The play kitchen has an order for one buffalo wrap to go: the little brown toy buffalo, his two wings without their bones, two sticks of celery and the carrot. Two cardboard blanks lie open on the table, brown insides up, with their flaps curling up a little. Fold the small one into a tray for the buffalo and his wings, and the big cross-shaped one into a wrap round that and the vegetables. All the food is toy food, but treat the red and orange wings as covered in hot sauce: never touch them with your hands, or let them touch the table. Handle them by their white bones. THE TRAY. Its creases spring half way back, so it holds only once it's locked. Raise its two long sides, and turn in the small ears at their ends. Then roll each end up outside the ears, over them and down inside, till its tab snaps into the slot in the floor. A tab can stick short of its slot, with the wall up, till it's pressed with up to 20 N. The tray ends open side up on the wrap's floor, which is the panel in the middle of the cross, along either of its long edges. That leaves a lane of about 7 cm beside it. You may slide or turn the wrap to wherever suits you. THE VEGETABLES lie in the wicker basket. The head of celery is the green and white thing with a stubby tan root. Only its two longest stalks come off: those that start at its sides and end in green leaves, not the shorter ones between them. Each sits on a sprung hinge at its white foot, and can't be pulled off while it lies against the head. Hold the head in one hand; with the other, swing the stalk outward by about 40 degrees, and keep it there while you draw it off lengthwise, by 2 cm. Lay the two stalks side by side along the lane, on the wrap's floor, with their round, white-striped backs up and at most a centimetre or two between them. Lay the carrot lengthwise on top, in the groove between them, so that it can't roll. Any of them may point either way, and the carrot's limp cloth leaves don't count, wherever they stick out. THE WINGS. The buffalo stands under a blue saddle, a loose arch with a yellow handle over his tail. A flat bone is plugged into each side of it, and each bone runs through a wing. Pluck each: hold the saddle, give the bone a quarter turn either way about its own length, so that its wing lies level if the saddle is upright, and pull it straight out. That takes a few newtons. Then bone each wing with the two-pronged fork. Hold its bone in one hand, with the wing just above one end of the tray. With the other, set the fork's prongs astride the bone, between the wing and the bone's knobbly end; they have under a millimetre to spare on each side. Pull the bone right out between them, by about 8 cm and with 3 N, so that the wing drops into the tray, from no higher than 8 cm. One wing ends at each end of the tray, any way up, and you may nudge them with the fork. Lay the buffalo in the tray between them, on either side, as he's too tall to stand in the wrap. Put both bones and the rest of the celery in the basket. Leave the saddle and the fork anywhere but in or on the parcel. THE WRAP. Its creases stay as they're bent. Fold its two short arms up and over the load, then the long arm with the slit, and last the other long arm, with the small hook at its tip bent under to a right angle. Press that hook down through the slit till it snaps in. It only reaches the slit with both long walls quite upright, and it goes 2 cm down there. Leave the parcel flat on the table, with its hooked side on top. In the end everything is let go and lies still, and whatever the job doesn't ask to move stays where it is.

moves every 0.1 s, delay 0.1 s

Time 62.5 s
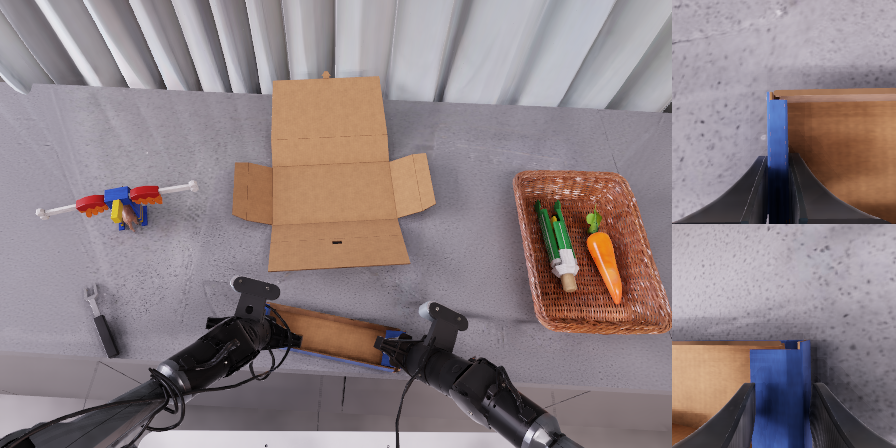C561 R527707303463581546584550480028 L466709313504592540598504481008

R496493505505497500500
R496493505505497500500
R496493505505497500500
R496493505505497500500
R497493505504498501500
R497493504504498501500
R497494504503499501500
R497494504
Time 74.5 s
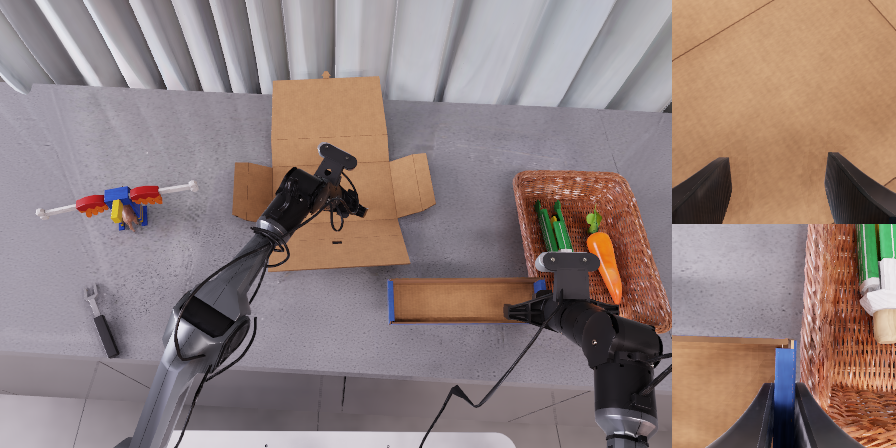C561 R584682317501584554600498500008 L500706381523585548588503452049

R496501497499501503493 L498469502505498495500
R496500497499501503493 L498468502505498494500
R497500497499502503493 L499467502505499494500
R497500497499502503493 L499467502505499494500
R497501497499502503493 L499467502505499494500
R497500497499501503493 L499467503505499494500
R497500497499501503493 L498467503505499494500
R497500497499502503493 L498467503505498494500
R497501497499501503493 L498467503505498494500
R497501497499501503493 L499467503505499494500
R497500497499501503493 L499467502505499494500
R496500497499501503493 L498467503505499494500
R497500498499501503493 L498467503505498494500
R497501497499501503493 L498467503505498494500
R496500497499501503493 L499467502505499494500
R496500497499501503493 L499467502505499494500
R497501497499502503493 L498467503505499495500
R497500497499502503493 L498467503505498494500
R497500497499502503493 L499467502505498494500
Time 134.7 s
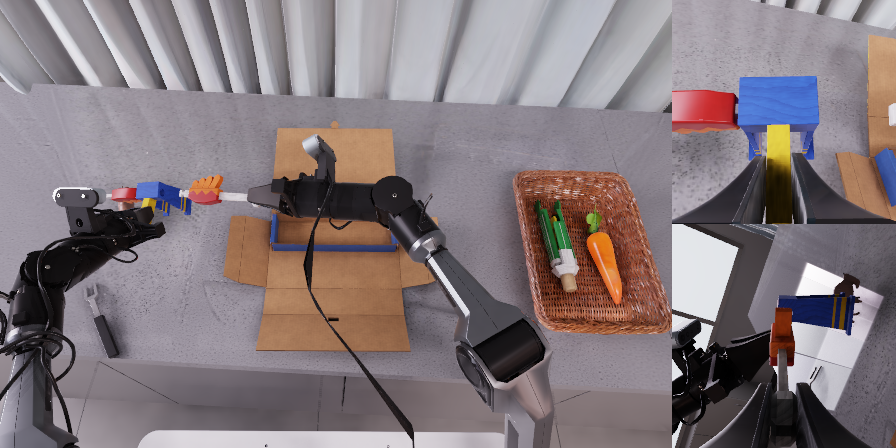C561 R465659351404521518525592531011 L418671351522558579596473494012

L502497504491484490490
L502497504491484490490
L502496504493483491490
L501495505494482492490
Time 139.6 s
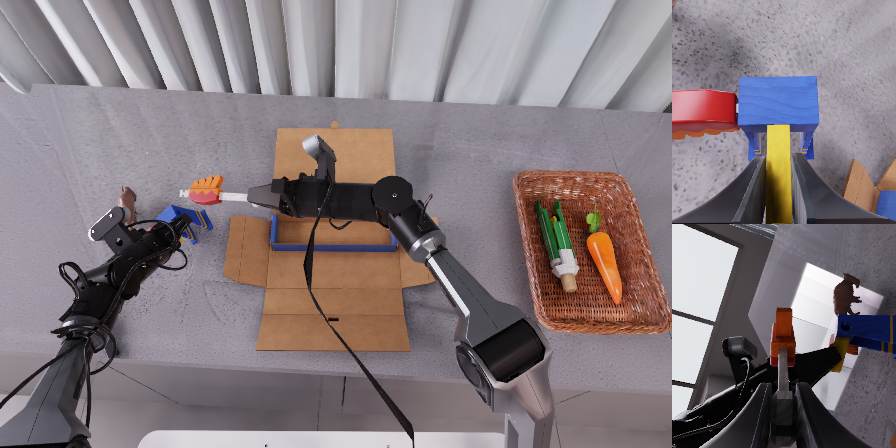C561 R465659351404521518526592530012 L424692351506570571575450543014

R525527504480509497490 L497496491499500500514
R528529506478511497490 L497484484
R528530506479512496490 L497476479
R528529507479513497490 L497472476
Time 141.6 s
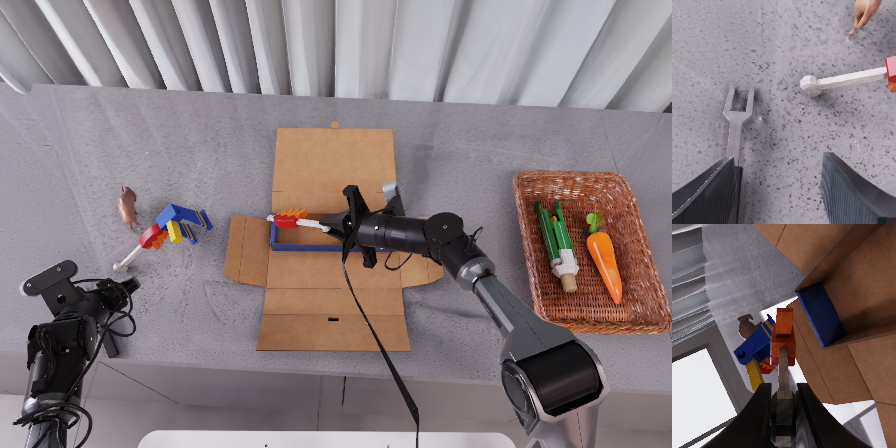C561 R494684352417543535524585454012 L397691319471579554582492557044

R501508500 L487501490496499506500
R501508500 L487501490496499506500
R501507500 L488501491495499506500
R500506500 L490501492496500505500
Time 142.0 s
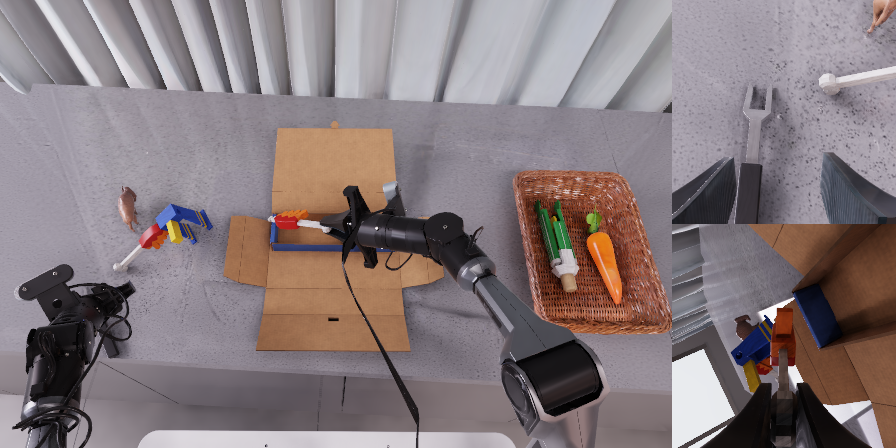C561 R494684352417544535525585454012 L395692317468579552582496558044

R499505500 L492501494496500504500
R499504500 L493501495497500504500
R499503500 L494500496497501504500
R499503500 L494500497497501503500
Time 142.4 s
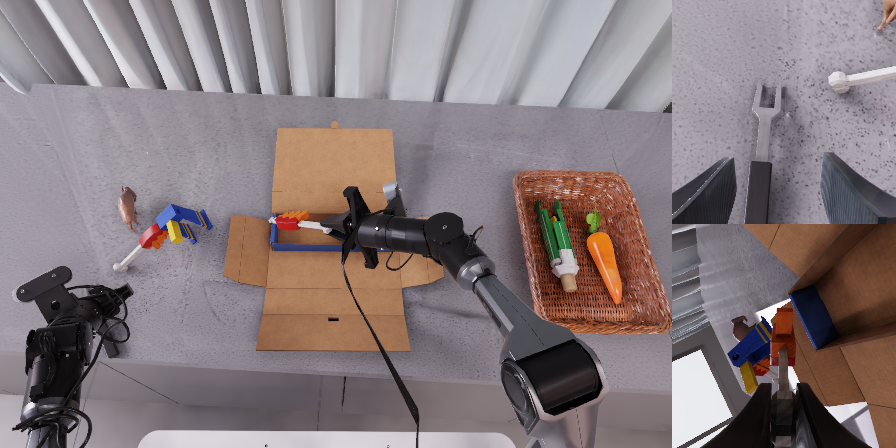C561 R494685352418545535526585453012 L394692316466580550581497558044

R499502500 L494500497498500503500
R499502500 L495500497498500503500
R499502500 L495500497498501503500
R499502500 L495500497498501503500
R499502500 L495499498498501503500
R499502500 L495499498498501503500
L495499498498501503500
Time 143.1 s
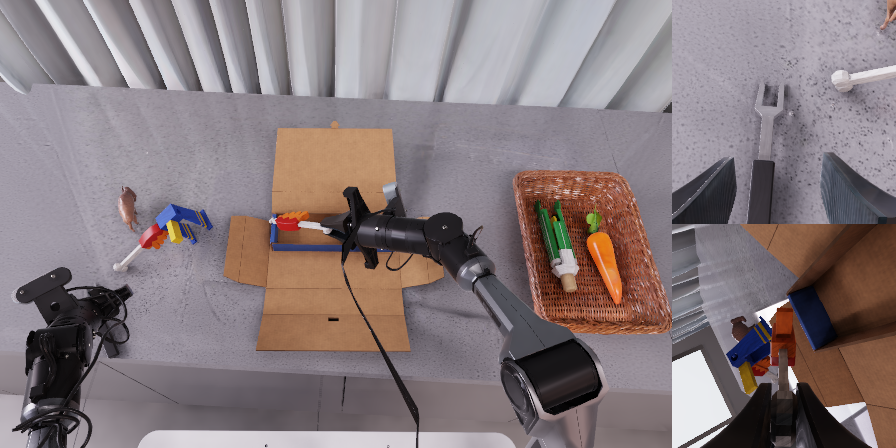C561 R494685352418545535526584453012 L393692315466580550581498559044

L495499498498501503500
L495499499498501503500
L495499499498501503500
L496499499498501503500
L496499499498501503500
L496499499498500502500
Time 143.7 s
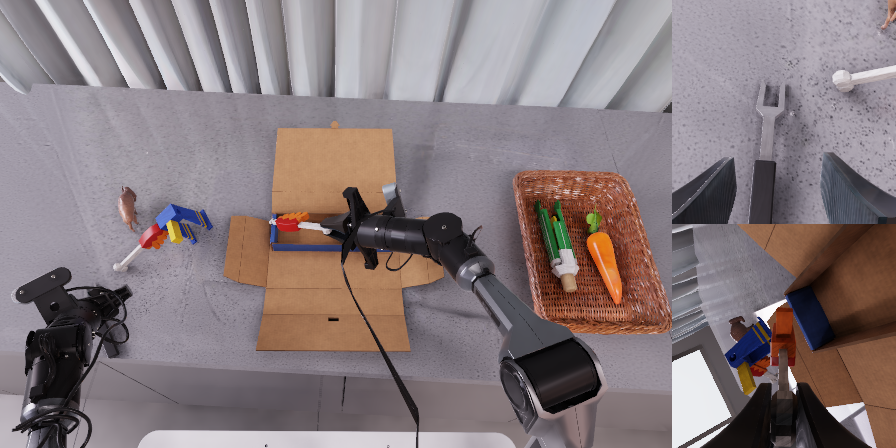C561 R494686352418545534526584453012 L393692315466580550581498559044

L496499499498500502500
L496499499498500502500
L496499499498501503500
L496499499498500503500
L495499499
L496499499
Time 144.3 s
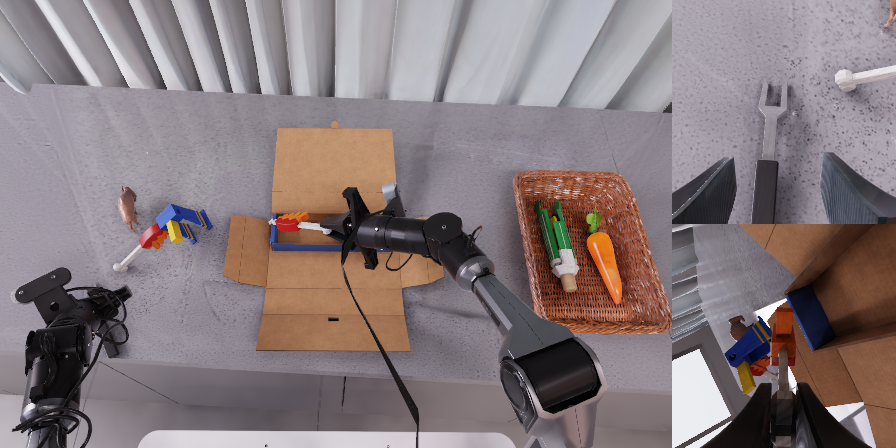C561 R494686352418545534527584453012 L393692315465580550581499559044

L497499499
L497499499
L496512499498504502491
L494524499498506502491
L494531500498508503495
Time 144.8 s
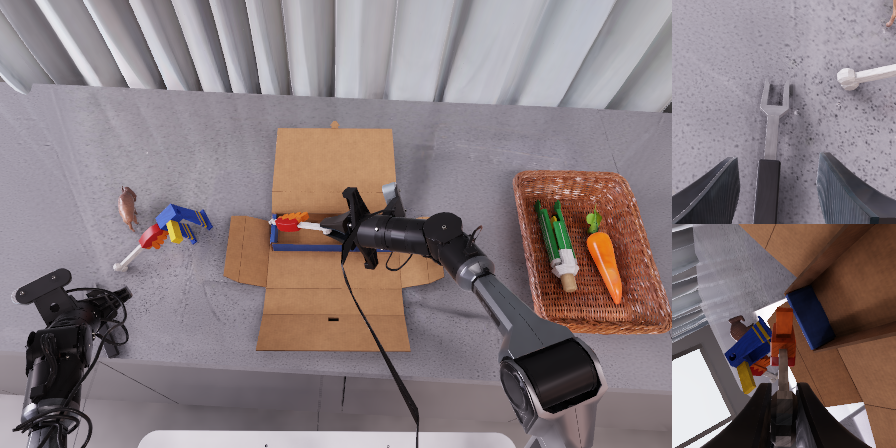C561 R494686352418545534527584453011 L393694314465580550582499558038

L495530501499507502500
L496522502499506502500
L497518502500504501500
L497516502
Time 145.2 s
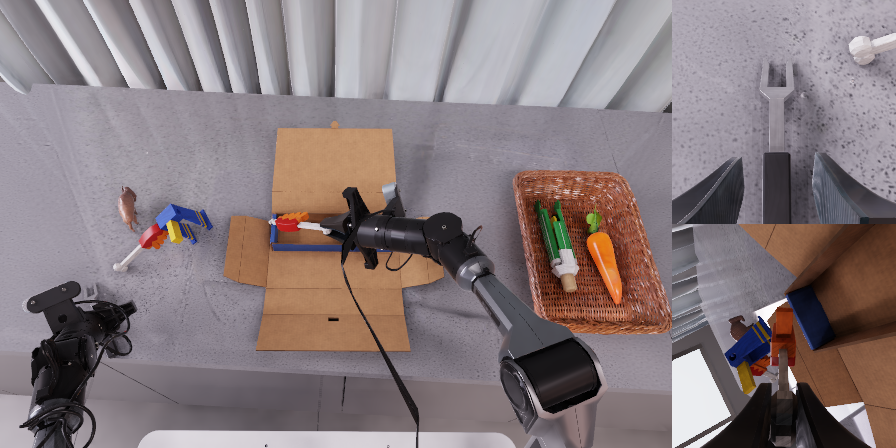C561 R494686352418545534527584453011 L391702314468580551586501552036

L497515502
L498512502
L498510502
L498510502
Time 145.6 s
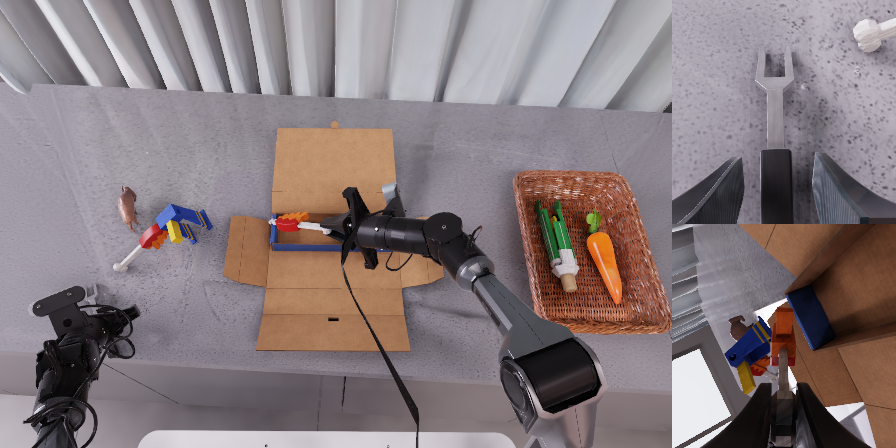C561 R494686352418545534527584453011 L391707314469580552586501551036

L498510502
L498511501
L498509501
L498506501
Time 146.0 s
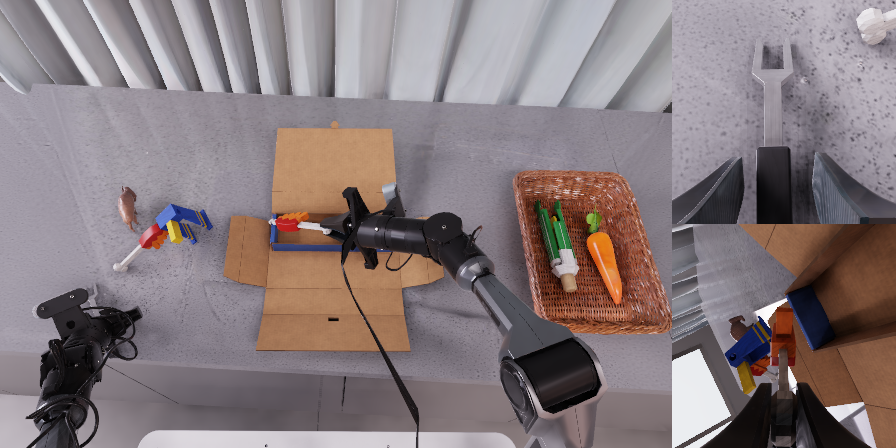C561 R494686352418545534526584453011 L391709314469580552586501551036

L498503501
L498502501
L498502501
L498502501
L498502501
L498502501
L498502501
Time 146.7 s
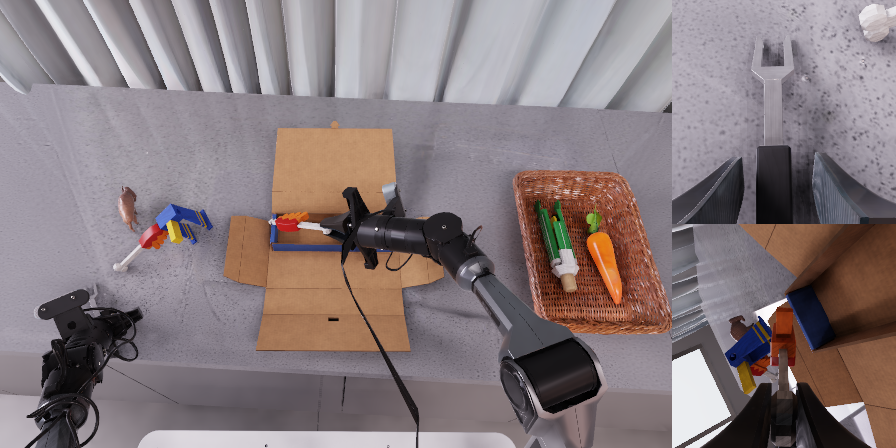C561 R494686352418545534526584453011 L391710314469580552586501551036

L498501501
hold
hold
L499501501499501501488
L499501501499501501488
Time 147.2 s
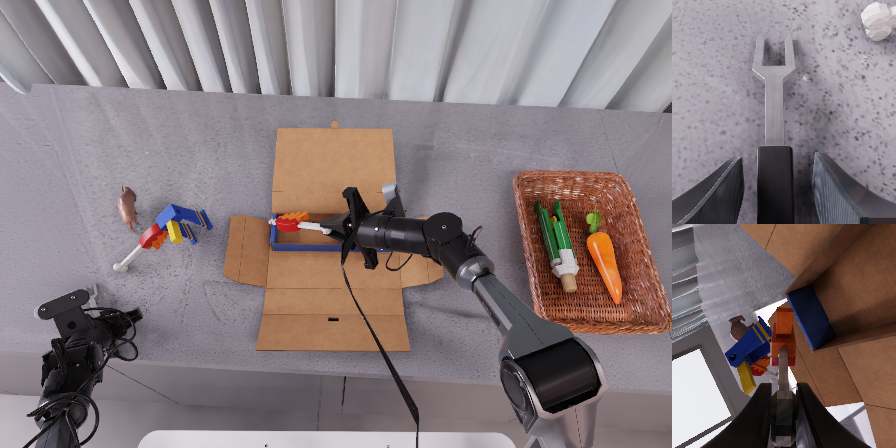C561 R494686352418545534526584453011 L391710314469580552586501551033

L499500501499501501494
hold
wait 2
L499499501500500500494
L499499501500500500494
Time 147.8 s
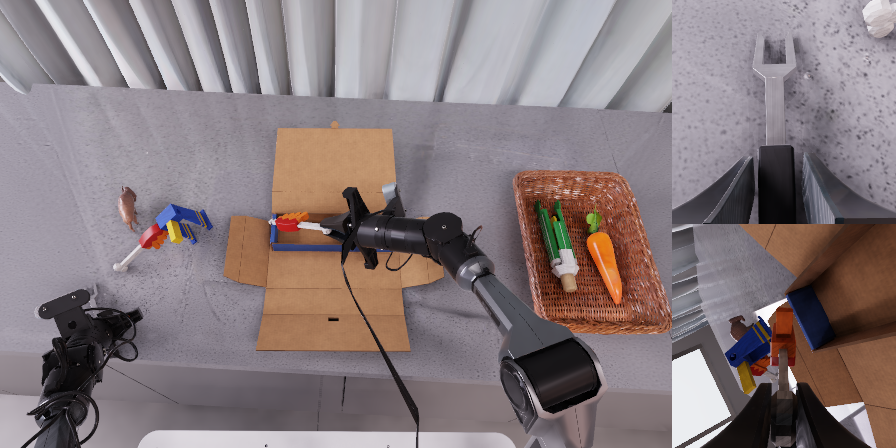C561 R494686352418545534526584453011 L391711314469580551586502550023

hold
hold
hold
hold
L500499500500500500494
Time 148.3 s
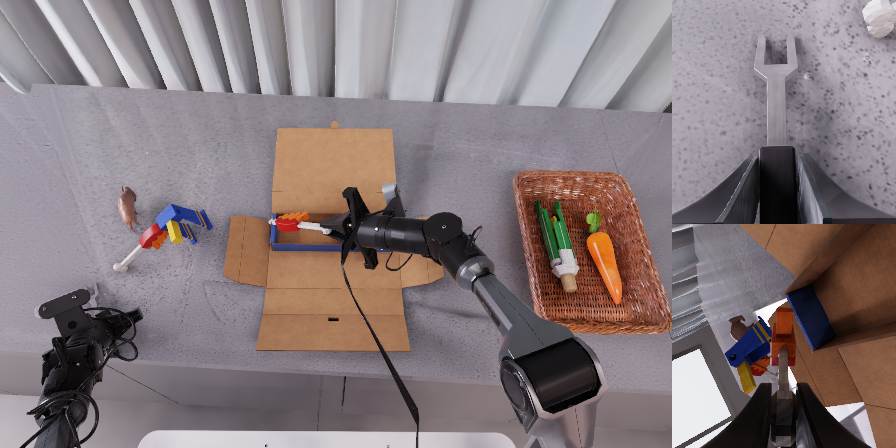C561 R494686352417545534526584453011 L391711314469580551586502550019

L500500500500500500494
L500500500500500500495
hold
hold
L500500500500500500482
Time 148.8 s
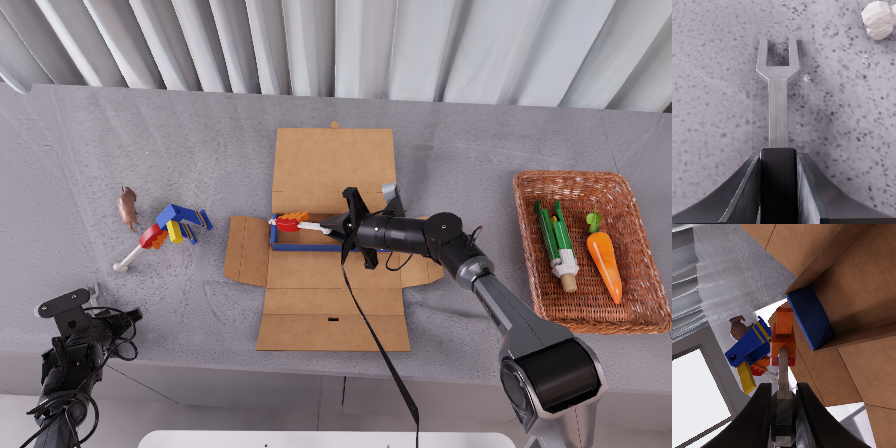C561 R494686352417545534526584453011 L391710314469580551587502550018

hold
hold
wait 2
L500490500
L500479500
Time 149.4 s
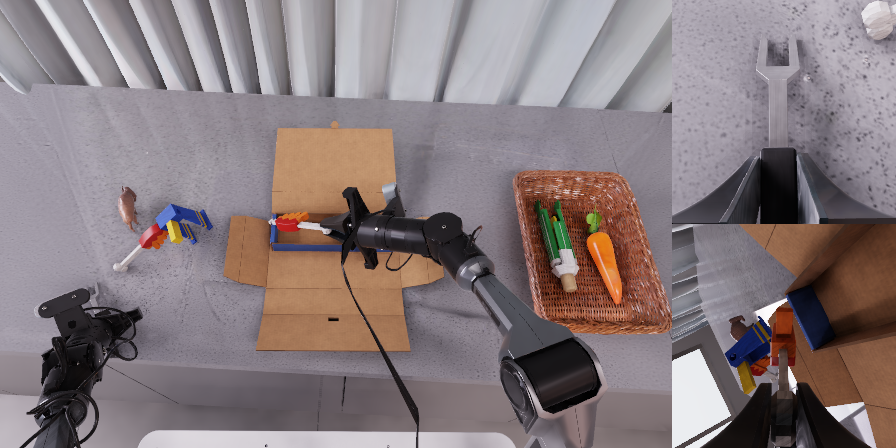C561 R494686352417545534526584453011 L391710314469580551587502550018

L508468501502506505490
L516460503505511510490
L522457504506516514490
L524456505506518516490
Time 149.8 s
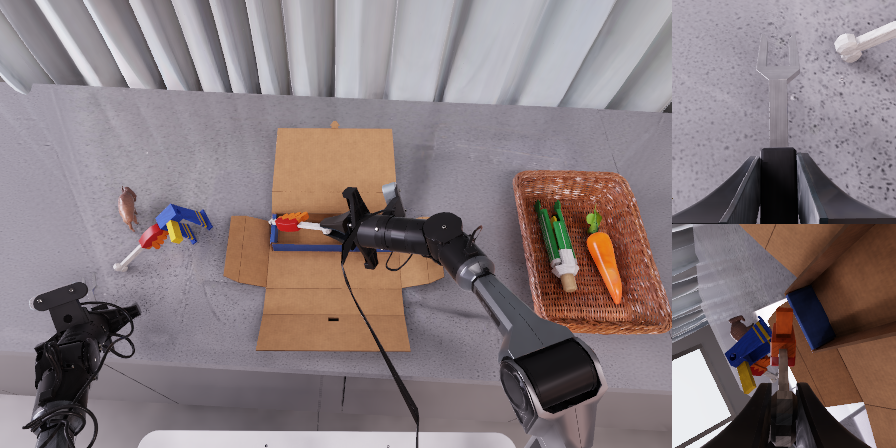C561 R494686352417545534526584453011 L393701315468577556590505544018

L526459505505519516490
L529462505504519517490
L532469505502520516490
L533474505502520515490
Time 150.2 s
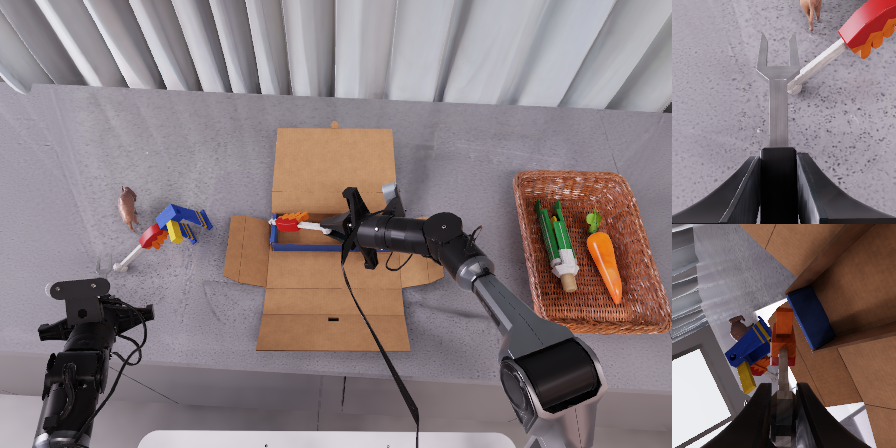C561 R494686352417545534526584453011 L402689317469568566595519524018

L534480505500520514490
L535484505500520514490
L536486505499520514490
L535487505500519514490
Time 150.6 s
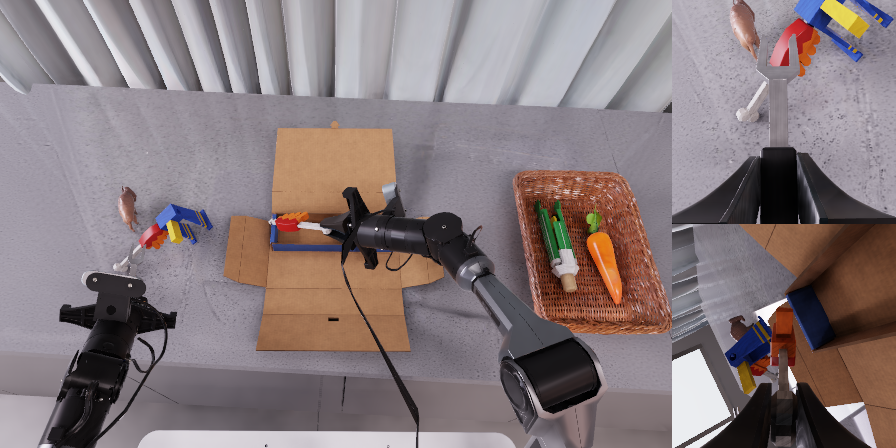C561 R494686352417545534526584453011 L415683319477565573595533501018

L536488505500518515490
L536489505500518516490
L536489506500518517490
L535489507501517517490
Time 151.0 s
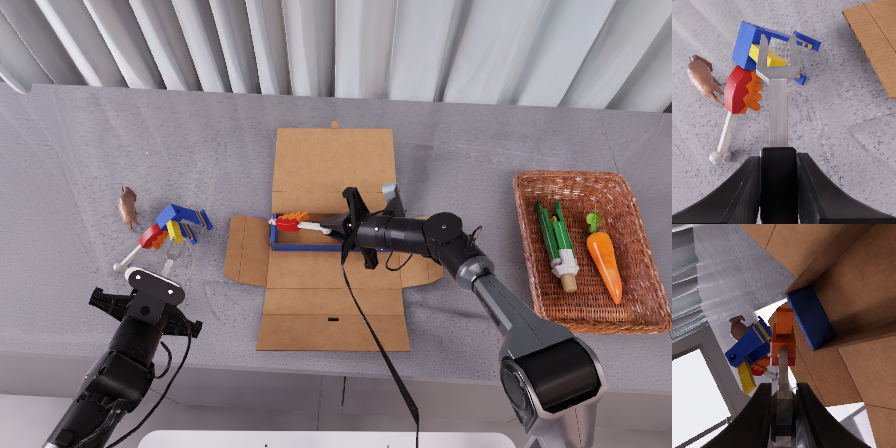C561 R494686352417545534526584453011 L428679321486562577587545479018

L536489507502516518490
L536488508503515519490
L522490506503509515490
L521489505504508513490
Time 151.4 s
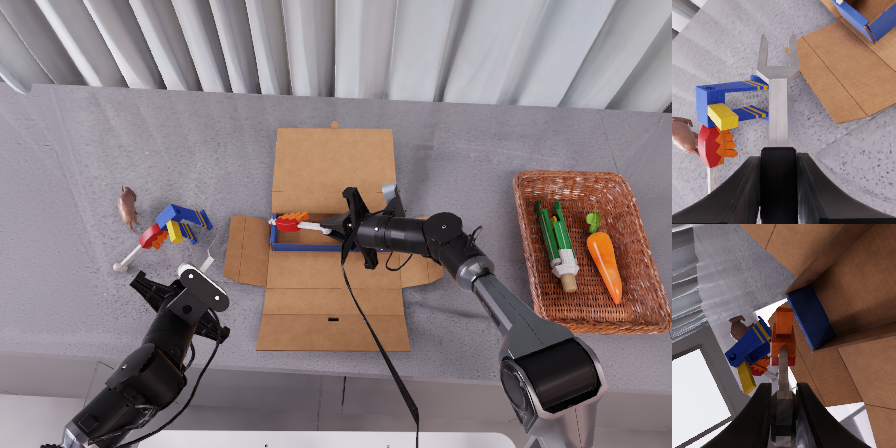C561 R494686352417545534526584453011 L442677323493560580572558462018

L525489505504508514490
L524489505504508513490
L526489507505507514490
L528488507507507515490
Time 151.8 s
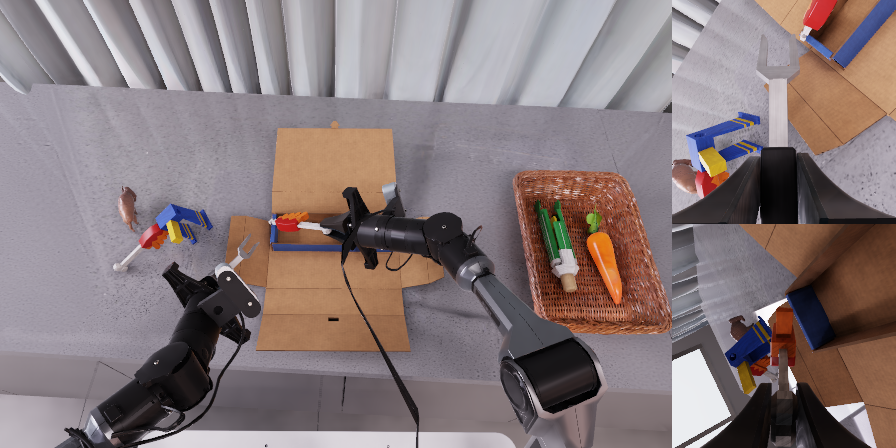C561 R494686352417545534526584453011 L453675324497558581561565455018

L524488507507506515490
L518495510506503516490
L511500512505500518490
L506503512505499518490
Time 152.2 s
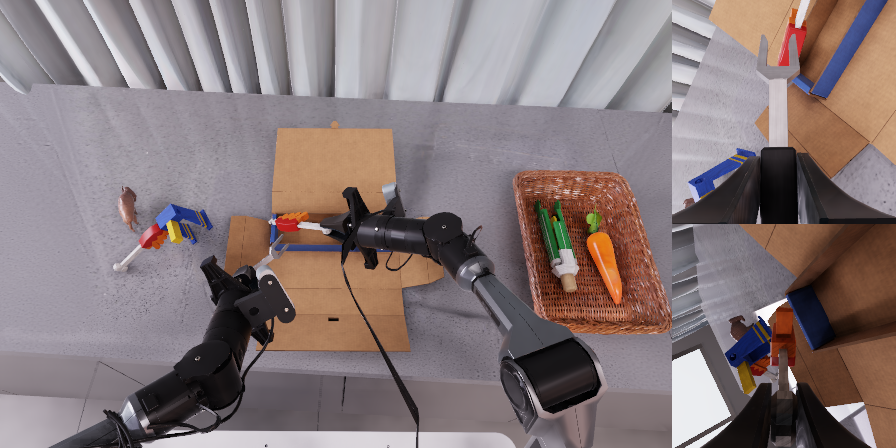C561 R494686352417545534526584453011 L465675325499557582547573451018

L500502511505497516490
L494500510506496513490
L491497509506496512490
L490495508506496510490
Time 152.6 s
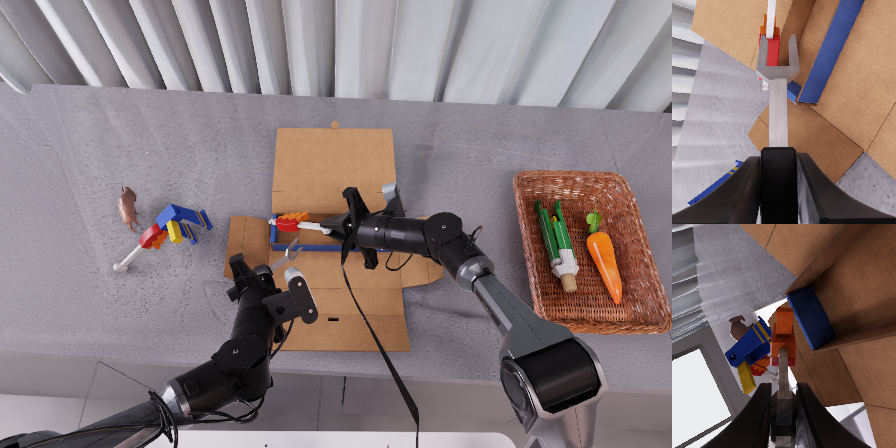C561 R494686352417545534526584453011 L470680328494557582536578449018

L490494508506495510490
L489493507506495510490
L489492507506495509490
L488491506506495509490
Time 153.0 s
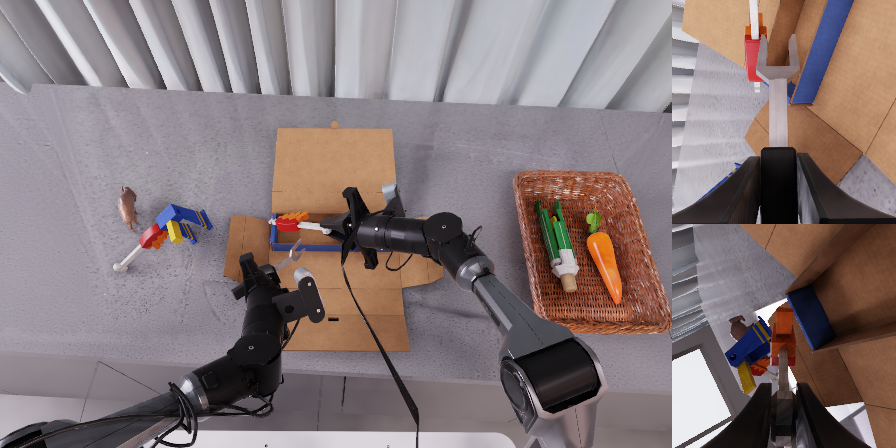C561 R494686352417545534526584453011 L471684329490557582531580448018

L487488505507496507490
L486485504507496506490
L486484503507496505490
L486484503507496505490
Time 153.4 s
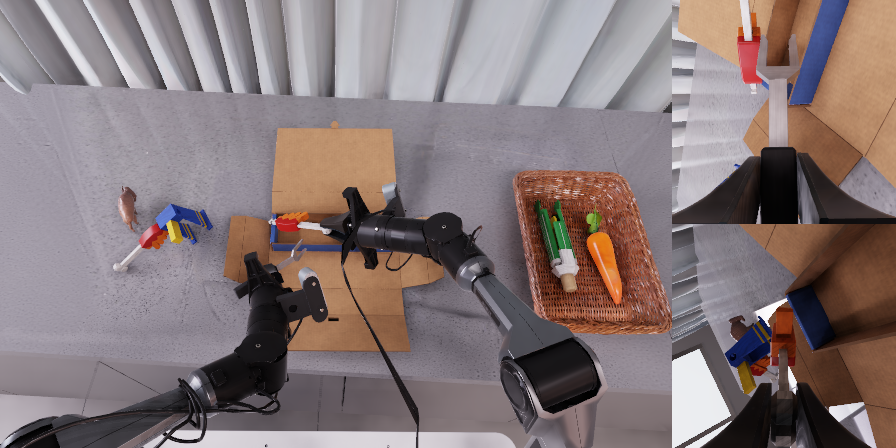C561 R494686352417545534526584453011 L471685330489557582529580448018

L486484503507496505490
L486485503507496505490
L486485503507496505490
L486485502507496505490
L486485502506495505490
L486485502506495505490
L485485502506496505490
L485485502506496505490
L485485502506496505490
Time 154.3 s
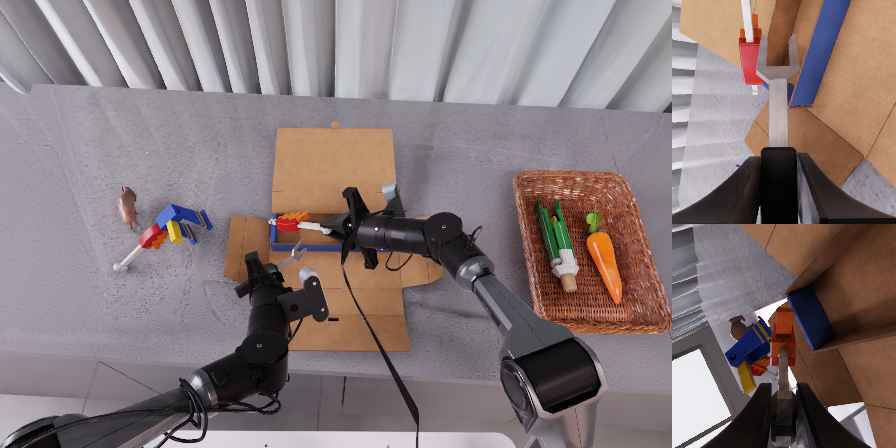C561 R494686352417545534526584453011 L472685330489556582529581448018

L485485502506496505490
L485485502506496505490
L485485502506496505490
L487487502506496504490
L490489501505497503490
L493494500503498501490
